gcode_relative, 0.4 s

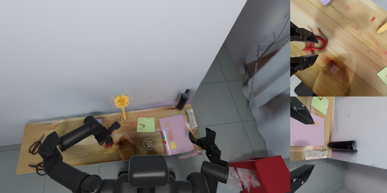R 373 -332 218, 79 22 -57, 26 -97 -1, 108. L 299 287 50, 0 0 -100, -67 -74 0, 36. Camera 52 -4 1353, 44 3 -90, 4 -100 -1

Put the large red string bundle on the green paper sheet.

T2 G91 G1 X0.1 Y-0.5 Z-14.4 A-0.1 B0.2 C0.2 S16.8
